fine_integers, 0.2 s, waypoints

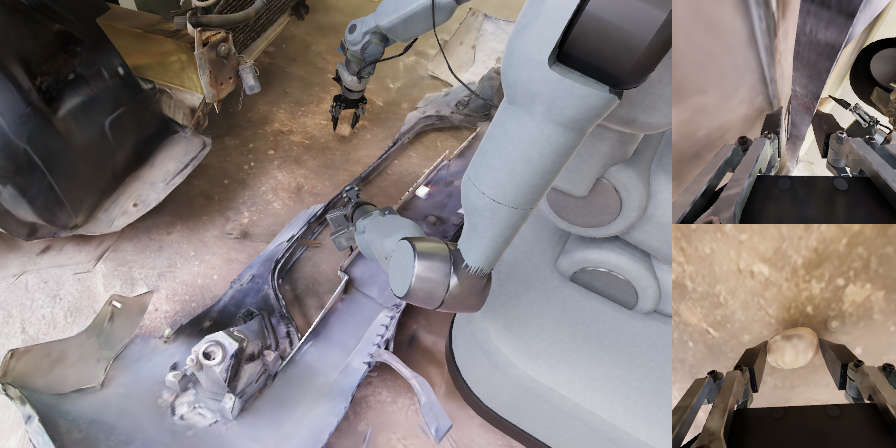R 590 -262 33, 17 5 -98, -59 -80 -14, 54. L 434 -59 28, 65 -61 -46, 57 -2 82, 27. Camera -46 689 954, 37 -53 -76, -82 -57 0
58959,-26156,3294,-28792,9589,-2212,5379,43443,-5901,2835,17051,11603,2716,2702

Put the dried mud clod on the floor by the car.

58959,-26156,3294,-28808,9490,-2167,4666,43835,-6115,3035,16938,11589,2649,0
